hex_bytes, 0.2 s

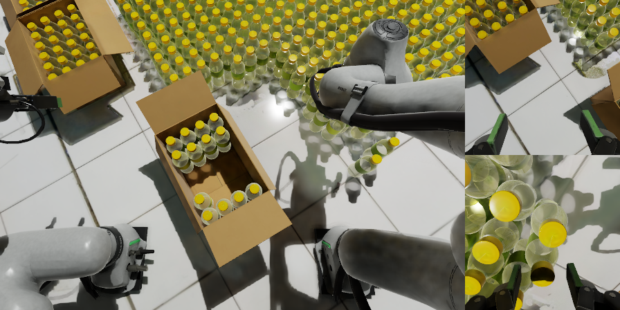R 297 757 385, -1 100 0, -42 0 -91, 60. L -488 527 295, 0 88 48, 100 0 0, 91. Camera 929, -4 96 28, 100 4 0

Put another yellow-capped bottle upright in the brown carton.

80180180A800800800616800800800800800800000
